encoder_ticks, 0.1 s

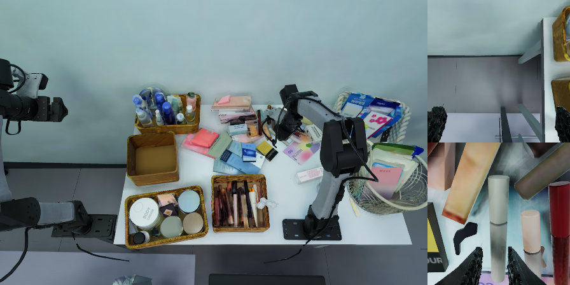R joints 11 114 81 -56 -2 -33, 359 -326 28, 1 3 -100, 69 -72 -2, 25. L joints 12 76 98 -84 7 10, 275 442 303, 48 -1 -88, 0 -100 1, 94. Camera -153 -43 950, 46 -1 -89, 2 -100 2
2171,3343,2966,1408,2030,1668,25,2187,2915,3167,1097,2123,2166,94

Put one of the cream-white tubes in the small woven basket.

2172,3340,2965,1424,2026,1664,26,2187,2915,3167,1097,2123,2166,94
